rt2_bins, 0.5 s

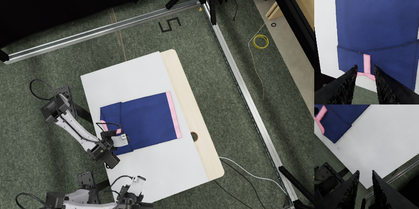R 230 -300 130, 9 29 -95, 71 -69 -14, 31. L 222 -23 69, 36 37 -86, -8 -90 -42, 39. Camera 383 -209 1218, 8 23 -97, 94 -33 0

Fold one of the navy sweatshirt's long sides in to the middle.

0 128 128 128 127 128 128 173 124 124 138 127 128 128 147
